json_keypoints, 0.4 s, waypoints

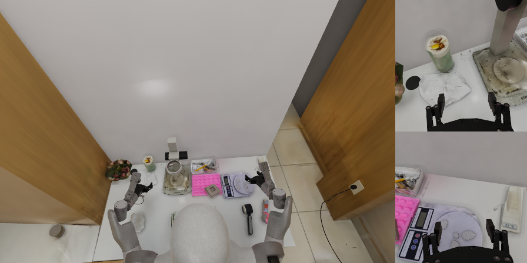R 462 -323 173, 79 22 -57, 26 -97 -2, 71. L 457 327 169, 80 -23 -56, -31 -95 -6, 71. Camera -52 4 1271, 62 -1 -78, -5 -100 -3
{"right": {"points": [366.9, -349.2, 241.3, 449.8, -278.9, 173.3, 473.3, -366.4, 171.8]}, "left": {"points": [361.3, 353.9, 236.2, 442.7, 283.6, 166.3, 471.1, 369.5, 171.7]}}

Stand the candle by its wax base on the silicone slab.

{"left": {"points": [266.1, 308.9, 198.3, 317.0, 211.3, 132.4, 377.8, 277.5, 143.6]}}
